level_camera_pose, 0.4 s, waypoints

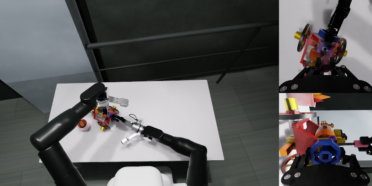R -168 1155 408, -91 -1 40, 1 -100 0, 54. L -204 1064 421, 0 100 -1, -3 -1 -100, 15. Camera 1277, 0 89 46, 100 0 0
R458789352409499540501400500054 L449766355500600499497499400015

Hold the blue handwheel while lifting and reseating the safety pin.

R458789352408499539501400501038 L450765356500600500497500400000
